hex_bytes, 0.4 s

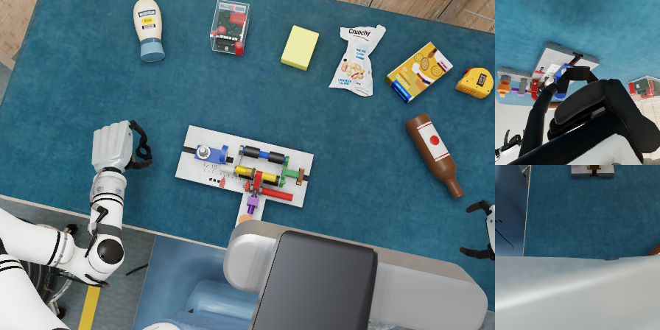R 442 933 51, -55 82 15, 26 0 97, 70, tips -32 60 139, -36 144 137, -30 80 72, -46 83 67, -64 89 60. L -229 1007 239, 67 72 20, -28 -1 96, 55, tips 35 66 137, 39 136 135, 32 81 71, 49 85 65, 65 90 57. Camera 1125, 0 98 19, 100 0 0

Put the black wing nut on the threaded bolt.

80080080080080080037B800800800800800800800800800800800800800800800541717AFE8002647FFE42800800800800800800800800800800800800800800800
